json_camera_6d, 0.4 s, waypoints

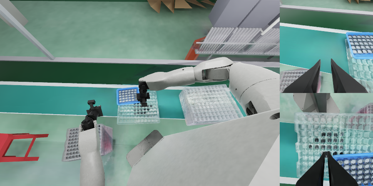R 27 86 843, 3 72 69, -100 6 -3, 8. L -332 112 792, -9 -39 92, 99 -12 5, 28. Base. Head -38 63. Camera 900, -1 -45 -90
{"right": {"position": [0.027, 0.086, 0.843], "rotation": [0.061, 0.692, -0.719, -0.998, 0.062, -0.025], "gripper": 0.008}, "left": {"position": [-0.332, 0.112, 0.792], "rotation": [-0.087, -0.914, -0.396, 0.992, -0.117, 0.050], "gripper": 0.028}, "base": [0.000, 0.000, 0.000], "head": [-0.660, 1.102]}

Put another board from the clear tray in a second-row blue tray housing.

{"right": {"position": [-0.036, 0.031, 0.877], "rotation": [0.079, 0.685, -0.724, -0.996, 0.085, -0.028], "gripper": 0.000}, "left": {"position": [-0.333, 0.112, 0.792], "rotation": [-0.087, -0.914, -0.396, 0.992, -0.117, 0.051], "gripper": 0.030}, "base": [0.000, 0.000, 0.000], "head": [-0.660, 1.103]}
